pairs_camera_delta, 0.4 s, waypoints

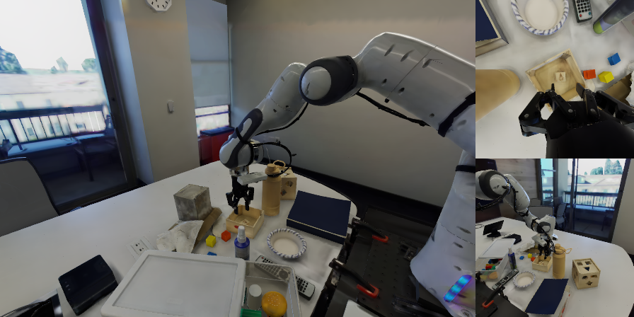R 19 235 901, 8 99 12, -81 13 -56, 59. Camera 625, -2 -93 -36

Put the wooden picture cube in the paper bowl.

position x=+8 y=+7 z=-3 rotation rx=+0.0 ry=+0.2 rz=-1.1 grip=-1
